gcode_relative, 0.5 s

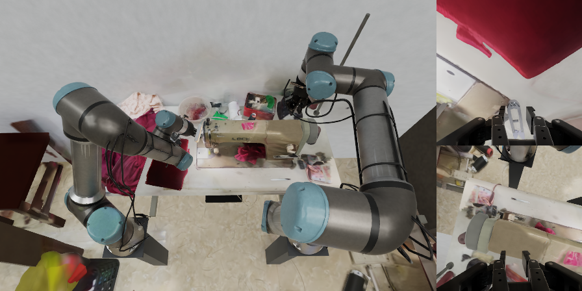R 410 -319 321, 0 0 -100, -25 97 0, 30. L 512 88 13, 33 -39 -86, 76 65 0, 36. Camera -200 -9 1072, 52 0 -86, -1 -100 0

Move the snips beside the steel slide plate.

T1 G91 G1 X0.0 Y0.0 Z0.0 A0.0 B0.0 C0.0 S30.1
T2 G91 G1 X0.2 Y0.4 Z6.5 A-0.2 B-0.1 C0.0 S0.0
